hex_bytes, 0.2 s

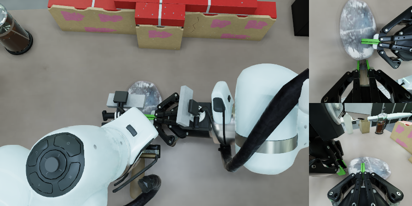R -30 608 131, -92 37 13, 15 1 99, 0. L -45 616 55, 19 97 13, 98 -19 -4, 23. Camera 650, -1 96 27, 100 1 0

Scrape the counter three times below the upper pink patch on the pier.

80188D80C800800800FEB88D809813800800800FF7
